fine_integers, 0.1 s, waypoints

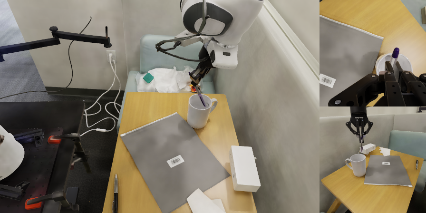R 606 216 228, -21 25 -94, 71 70 3, 8. Camera 435 -380 713, 5 70 -71, 100 -8 0
60642,21559,22769,-10942,-26154,-2206,823

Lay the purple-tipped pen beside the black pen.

55197,15959,23769,-6247,-28877,-671,0
